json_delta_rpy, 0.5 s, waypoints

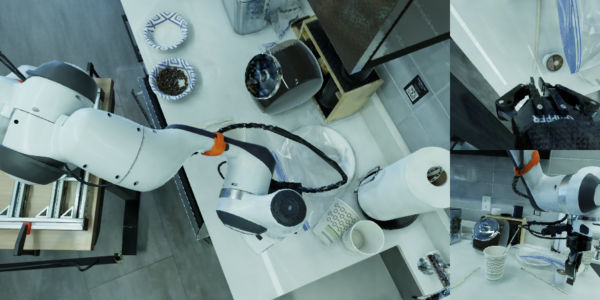R 646 -245 63, -1 -2 -100, 100 -9 0, 18. Camera 533 -333 1071, -1 30 -95, 100 2 0

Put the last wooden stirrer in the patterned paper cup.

{"arm": {"position": {"x": 4.8, "y": 0.3, "z": -6.1}, "rotation": {"roll": 1.5, "pitch": 0.0, "yaw": 0.5}}}
